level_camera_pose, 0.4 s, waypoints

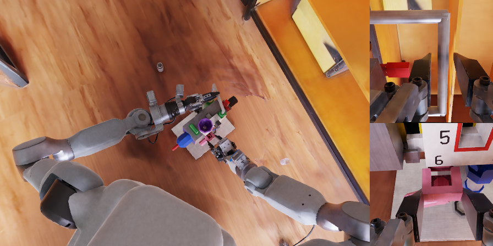R 109 1273 209, -48 64 60, 77 -1 63, 36. L 113 1083 340, 94 0 34, 0 -100 0, 22. Camera 1427, 0 98 21, 100 0 0
R527818302452564560577499563036 L528771335594500534500400500022

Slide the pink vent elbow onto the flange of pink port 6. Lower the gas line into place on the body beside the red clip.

R526818304452564560577499563000 L528771335594500534500400501022
